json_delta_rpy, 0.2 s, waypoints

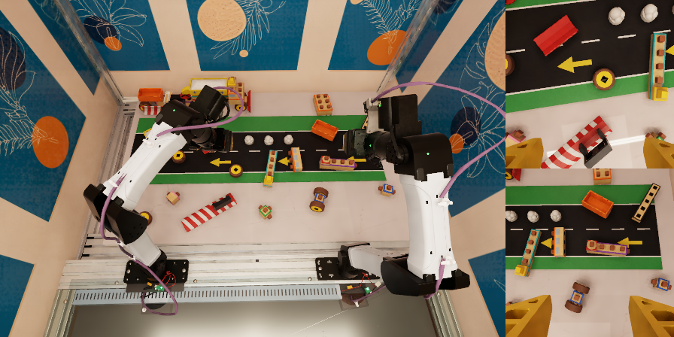R 247 -285 360, 65 0 -76, 0 -100 0, 51. L 318 108 259, 40 -12 -91, -14 -99 7, 65. Camera -166 -1 943, 50 -1 -87, -1 -100 0

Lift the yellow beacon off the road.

{"right": {"position": {"x": 0.0, "y": 0.0, "z": -0.1}, "rotation": {"roll": 0.0, "pitch": 0.1, "yaw": 0.0}, "grip": 0.54}, "left": {"position": {"x": 12.1, "y": -24.4, "z": -20.1}, "rotation": {"roll": 0.5, "pitch": 0.0, "yaw": 0.7}, "grip": 0.70}}
